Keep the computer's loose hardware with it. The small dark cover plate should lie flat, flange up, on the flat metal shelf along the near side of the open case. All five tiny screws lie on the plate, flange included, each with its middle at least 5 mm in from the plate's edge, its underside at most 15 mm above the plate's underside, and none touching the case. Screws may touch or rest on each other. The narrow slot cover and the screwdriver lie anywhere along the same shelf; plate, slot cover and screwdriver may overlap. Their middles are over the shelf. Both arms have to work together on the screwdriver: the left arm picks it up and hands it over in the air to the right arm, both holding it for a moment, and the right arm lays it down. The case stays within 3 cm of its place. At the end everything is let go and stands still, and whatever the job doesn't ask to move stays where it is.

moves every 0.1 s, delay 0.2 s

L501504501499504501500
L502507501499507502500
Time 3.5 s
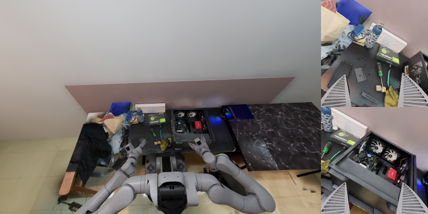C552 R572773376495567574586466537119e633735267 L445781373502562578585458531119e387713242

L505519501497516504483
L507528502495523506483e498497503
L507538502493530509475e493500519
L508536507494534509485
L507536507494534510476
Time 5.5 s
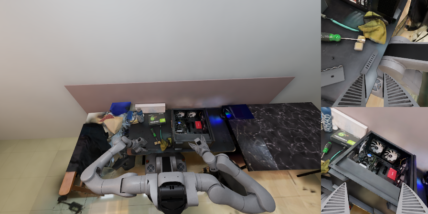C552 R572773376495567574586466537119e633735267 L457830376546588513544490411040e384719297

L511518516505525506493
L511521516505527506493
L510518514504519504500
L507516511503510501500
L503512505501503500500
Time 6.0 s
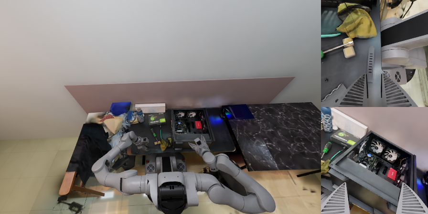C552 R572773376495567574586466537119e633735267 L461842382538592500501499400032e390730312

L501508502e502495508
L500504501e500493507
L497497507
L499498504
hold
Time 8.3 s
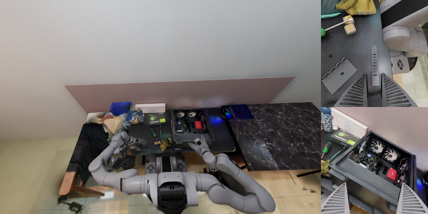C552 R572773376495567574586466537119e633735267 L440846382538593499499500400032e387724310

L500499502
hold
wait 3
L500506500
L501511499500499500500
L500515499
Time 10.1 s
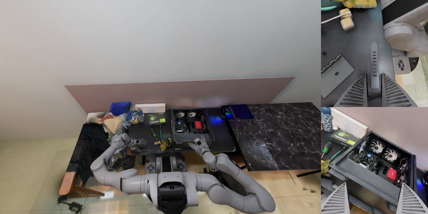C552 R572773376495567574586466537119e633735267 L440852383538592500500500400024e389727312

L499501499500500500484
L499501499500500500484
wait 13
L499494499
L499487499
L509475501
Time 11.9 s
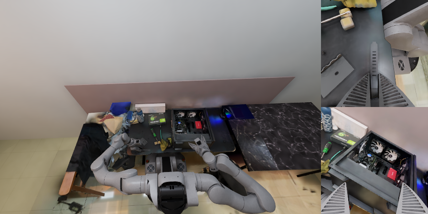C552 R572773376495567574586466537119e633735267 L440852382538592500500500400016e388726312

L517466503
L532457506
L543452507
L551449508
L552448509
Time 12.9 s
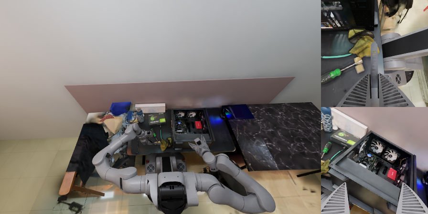C552 R572773376495567574586466537119e633735267 L476814386538592498500498400016e393720324

L561455514
L567467511
L569475511e549481544
L572485510e554480541
L571487515
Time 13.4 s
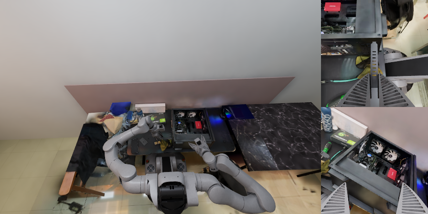C552 R572773376495567574586466537119e633735267 L502797391538592499501499400016e407715342

L573492511
L574496507
L573497508e568483517
L573497508e570478511
L569492511
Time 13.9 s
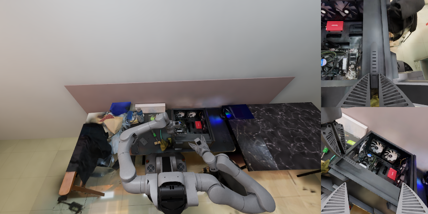C552 R572773376495567574586466537119e633735267 L539796398538593499501499400016e438710358

L566494507
L551503503
L538510502
L519516501
L508519500e510504497
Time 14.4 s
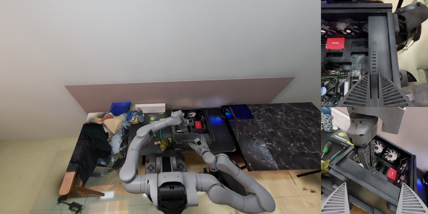C552 R572773376495567574586466537119e633735267 L564796403538592500501500400016e464704360

L501516500e504502499
L501508501
L501503501
L501502500
L501502499500501500514
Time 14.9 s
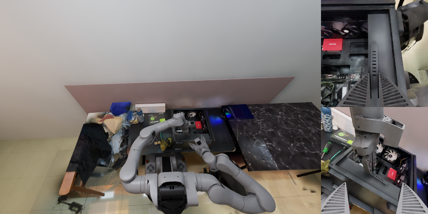C552 R572773376495567574586466537119e633735267 L567802403538592500500500400016e469705359

L501501500500501500513
L501499500499500500512
hold
hold
hold
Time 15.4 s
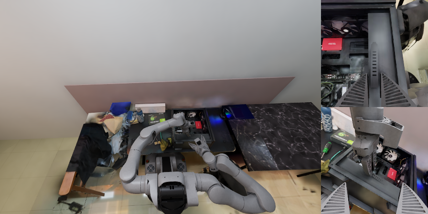C552 R572773376495567574586466537119e633735267 L567803404538593500500500400027e470705359

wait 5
L500494499
L500488499
L490481503501503502500
L480478508502505504500
L459484517504511507507
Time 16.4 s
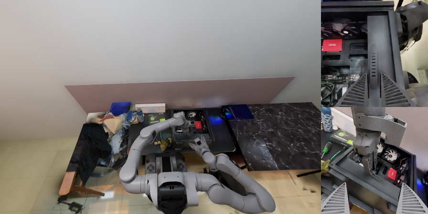C552 R572773376495567574586466537119e633735267 L566799402537593498498499400027e468702359

L442492524505516510507
L433494529506518512508
L433493529506518512506e485467499
L433494528506519512508e486468498
L435490530506519511505
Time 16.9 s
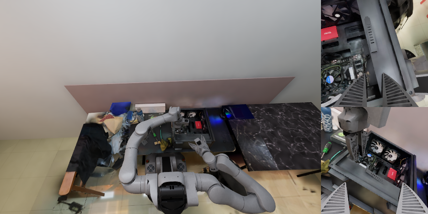C552 R572773376495567574586466537119e633735267 L542797408521598496475501403035e463692360

L436499528507519511507
L435509526508519511506
L440523521508520511505e485491499
L445533521509520510500e489494499
L455539519510520508500
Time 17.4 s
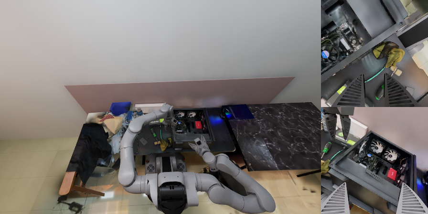C552 R572773376495567574586466537119e633735267 L508800419499600502443501418045e454684359

L458546517511520508500
L460551513510519508500
L461553511509519508500
L465548509508517506500
L470544507507515505500
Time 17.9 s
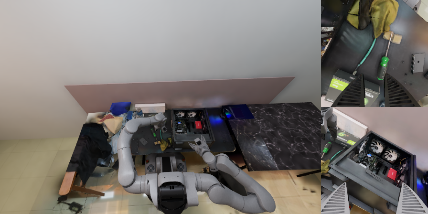C552 R572773376495567574586466537119e633735267 L484822428486596523419502442046e449687360

L482535504504509503500
L492529501502504502500
L498518501
L500512500
L501505502
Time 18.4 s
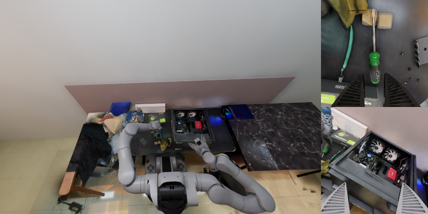C552 R572773376495567574586466537119e633735267 L472841430484593533410499457046e447696361

L501502502
L501500503
L501500503
L501501502
hold
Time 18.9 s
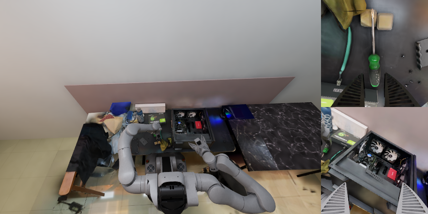C552 R572773376495567574586466537119e633735267 L472842431484593533410499457046e448697361

hold
hold
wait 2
L499504501
L499509501
L498517501
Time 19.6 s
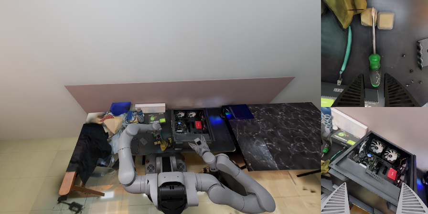C552 R572773376495567574586466537119e633735267 L473842431484593534410500457046e448699361

L497523500
L498521498
L499516497
L500510498
L500507498
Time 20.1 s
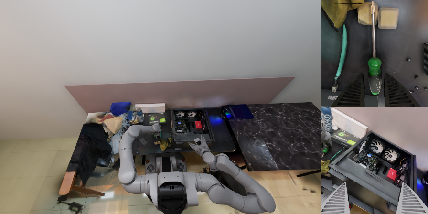C552 R572773376495567574586466537119e633735267 L472850432484593534410500457046e450704361

L500504499
L500503499
L500502499
L500502499
L499501499500500500478
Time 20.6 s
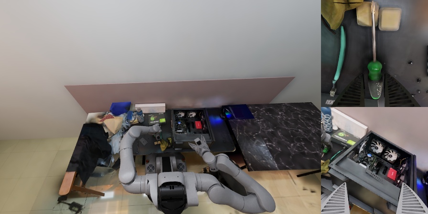C552 R572773376495567574586466537119e633735267 L472852432484593534410500457046e451706361

L499501499500500500478
L499500499500500500489
L499500499499500500491
L499500499499500500492
L500500499500499500492
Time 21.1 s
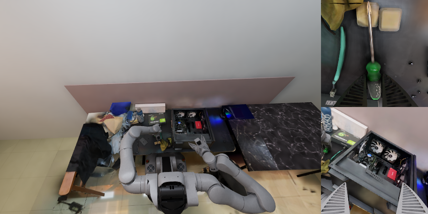C552 R572773376495567574586466537119e633735267 L472852432484593534410500457033e451706361

hold
hold
hold
hold
hold
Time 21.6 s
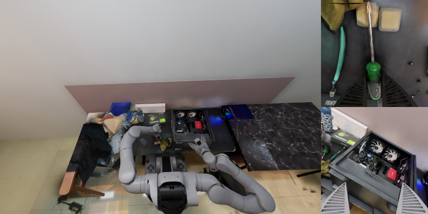C552 R572773376495567574586466537119e633734268 L472852432484593534410500457033e450705361

R495500502498497500500 L500494500
R491501505497494499500 L500487500
R482501511494488498490 L503474500500504500490
R475501514492483497490e514464544 L505465499500508500490
R475499516492482497488e510462545 L512462492501521500490
R477504512491484497494 L519462486501532500490
R480502512492486497491 L525461481500537499490
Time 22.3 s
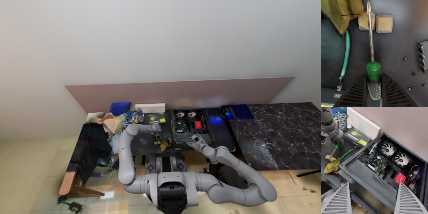C552 R562774381481575564575469558105e636725282 L474842429488593535405499469033e446695360

R481500513494486497495 L525459482501538499490
R482499512494487497492 L524459481501538500490
R484500511496487499495 L524460480500538500490
R490487518499492498500 L513475489500523500490e490479492
R488482522499491497495e498494549 L511475488501522501490e489481491
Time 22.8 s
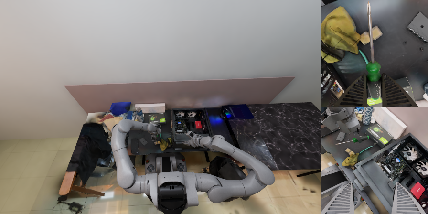C552 R552779382470584546559478578091e636717297 L488824418514593534407501536033e440675356

R482482523497488496494e490506570 L519470481500532500490
R476481525495484496491e487498575 L524463477500538500490
R469479528494480496495e484490579 L520463479501537501490
R464477530494477495492e480483582 L521464478500537501490
R461476531493474494495e475480584 L521464478500538501490
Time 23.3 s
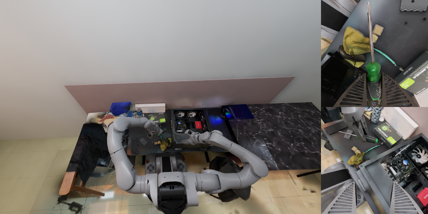C552 R549781385467586539553483583080e634720310 L498809410530593523439500579033e438664351

R461476530492472493492e472475582 L519465482501535500490e503484491
R462477529492472493495e470469577 L521466484501533500490e503488493
R466478528493473492491e469464570 L515474488501524500490
R469479527494474493494e469463561 L511481492501518500490
R473479526495478494492e471466550 L507489495501511500490
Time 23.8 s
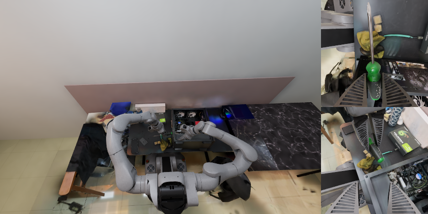C552 R538781390461590521532492594068e628720327 L507795400537593504489500599033e440656347

R477481524497483496500e473471539 L505492499501506500490
R483486517499490499500 L502496500500503500490
R489492510500494500500 L501497501
R495496505
R498498502
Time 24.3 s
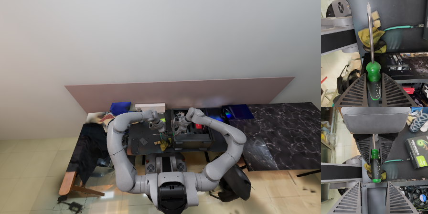C552 R527777397464593502504500600059e616709345 L510791398537593499502500600033e442655346

hold
hold
hold
R498505502
R496511502
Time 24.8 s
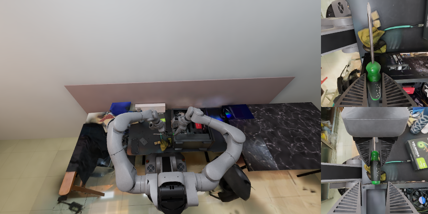C552 R526776398464593501503500600059e615709346 L510791398537593499503500600033e442655346

R491523502500500500493
R489532502499500500493
R489532499499500500493
R490527499e496509502
R493519498e497504501
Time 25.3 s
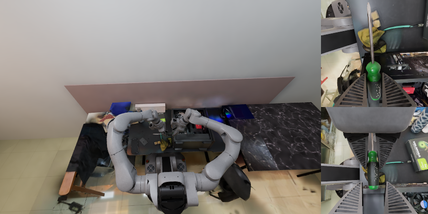C552 R523785399464593502503499600051e613712347 L510791398537593499503500600033e442655346

R495509499
R497503500500500501460
R498502498499500501460
R499502498499500500471
R500502499499500500473
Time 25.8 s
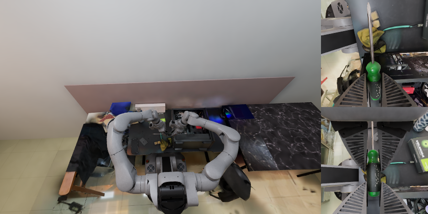C552 R521791399464593502503499600028e612715348 L510791398537593499503500600033e442655346

R500502499499500500473
R500502499500500500473
hold
hold
hold
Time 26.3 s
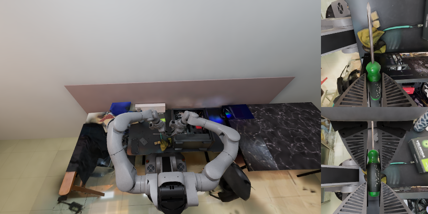C552 R521791399464593502503499600028e612715348 L510791398537593499503500600033e442655346

hold
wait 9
L501500499500500500526
L501500499500500500526
L499501500500500500518
L498501502
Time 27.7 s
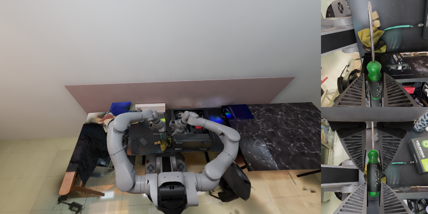C552 R521791399464593502503499600028e612715348 L510791398537593499503500600047e442655346

L498501502
L498501501
L498501501
L498501501
L498501501
L496495500
L494488500
R507499500 L487475503500498500500
R513498499 L481466505500496501500
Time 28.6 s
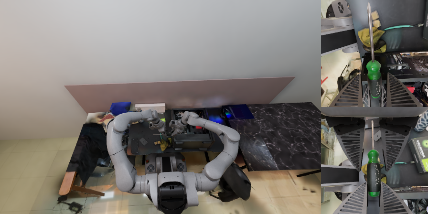C552 R521791399464593502503499600028e613715347 L510790398537593499503500600056e441654345

R529494500500498500490 L468473518500486502494
R542491502501497500490 L458485527500477503494
R557487504502497500490 L450498534500471504489
R565486502501497500490 L450504536500468504494
R569486502501497500490 L453517531499467505490e488512506
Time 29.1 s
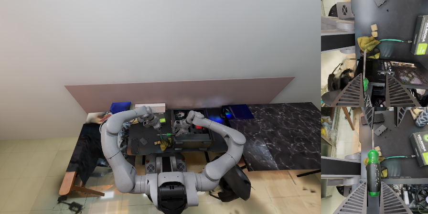C552 R534791398465593500500501600028e620713340 L495781405534594506480501598048e436649340

R569486503501497501490 L456526525498468505494e490518511
R563488502501497501490 L462538514496470503491
R558489502501497500490 L468544510496471503495
R546491501 L470548507496472503491
R537487506503498500490 L471549507496473503494
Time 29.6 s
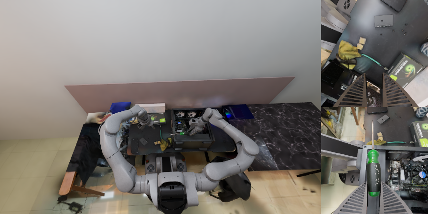C552 R565786398464593497494501600028e630710325 L473792418520596519431500573033e432655343

R532483508504498500490 L472551507496472502493
R531480510504498500490 L472552508496471502500
R533479511504498501490 L470554508496470502500
R535479511504498501490 L469556509495469501500e501550517
R537479512504498500490 L469556508495469501500e502554515
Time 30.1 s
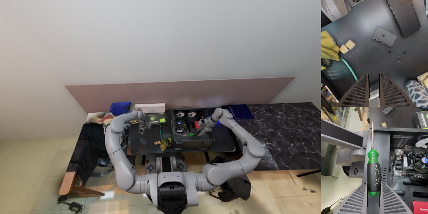C552 R586786396465593494491503600028e633702318 L457818422505598519403501524022e433674353

R537481511504497500490 L469557506495469500500
R535485509503498500490 L477548504496476500500
R532491507503499499490 L483540503497483501500
R523502506 L492530502498490501500
R515512503e498494506 L497524500499495500500
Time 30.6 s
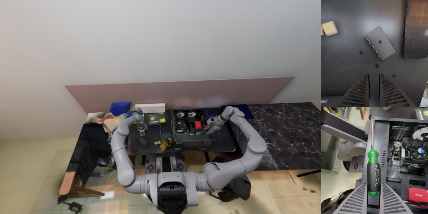C552 R602782398464593495489501599028e633694318 L444839426498599513402500481022e435694358

R508521500e498495507 L501520498
R503518503 L503518498
R499521502 L504512498
R500525498 L503507498
R500522499 L503503499
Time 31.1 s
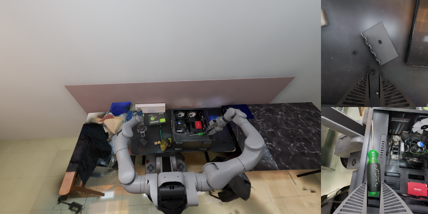C552 R607791400465594497489499599028e632693320 L442851426496599512403500474022e439704360

R500519499 L502501500
R499515500 L502500501
R499513500 L502499501
R499509501 L503499500
R499507501 L503499500
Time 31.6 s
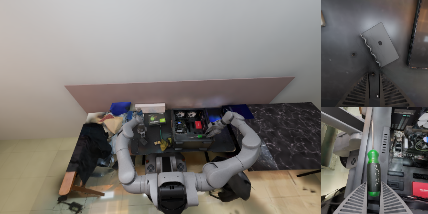C552 R608801399465594496489500599028e632696321 L442851426496599512403500474022e440706360

R499503502 L502500500
R499501502
R499500502500499501514
R499499502500499501513
R499499500500500500512
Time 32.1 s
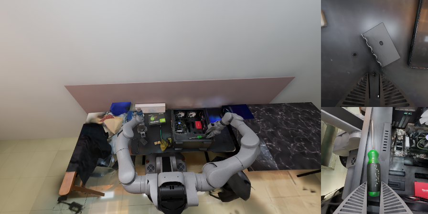C552 R608803399465593496489500599028e632697322 L442851426497599512403500474022e440706360

hold
R501498501
R502499501
hold
hold
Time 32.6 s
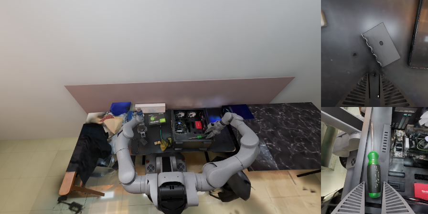C552 R607803399464593496489500599038e632697322 L442851426497599512403500474022e440706360

hold
R500495500
R500491500
R500486500
R500484500
R500478500
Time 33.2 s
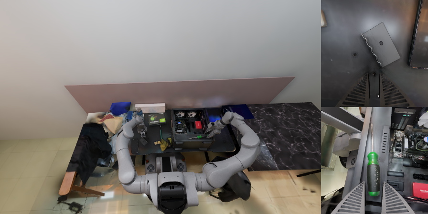C552 R607800399465593496488500599038e632696322 L442851426497599512403500474022e440706360

R500474500
R500472502
R500473502
R500482501
R499489501
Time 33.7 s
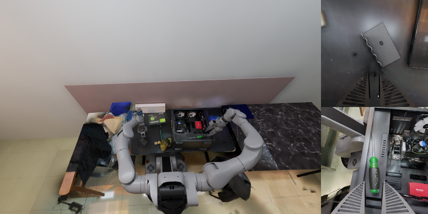C552 R608788399465594496488500599038e632693320 L442851426497599512403500474022e440706360

R499495500
R499498500e499494501
Re499495501
R498497503
R498497502
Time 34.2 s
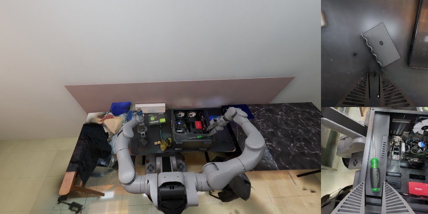C552 R608786399465594496489501599038e632691319 L442851426497599512403500474022e440706360

R498498502
R498499501
hold
hold
hold
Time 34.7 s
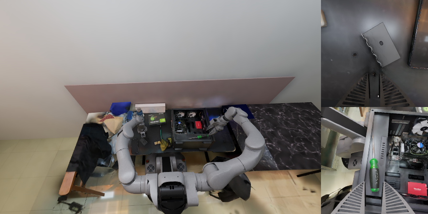C552 R608785399465593496489500599038e632690320 L442851426497599512403500474022e440706360

L500503500
L500507500
L500507499
L500506499
L500504500500499500492
L500503500500499500492
L500502500500499500495
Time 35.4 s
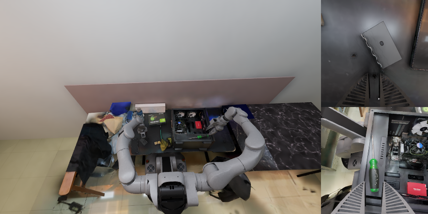C552 R607785399465593496489500599038e632690320 L442854426497599512403500474020e441708360

hold
hold
hold
hold
L500500500500500500487
L500500500500500500487
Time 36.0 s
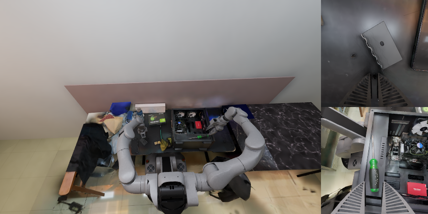C552 R607785399465593496489500599038e632690320 L442854426497599512403500474013e441709360

L500500500500500500494
L500500500500500500494
L500500500500500500494
L500494500
L499489500
L499480498500498500494
L500474495
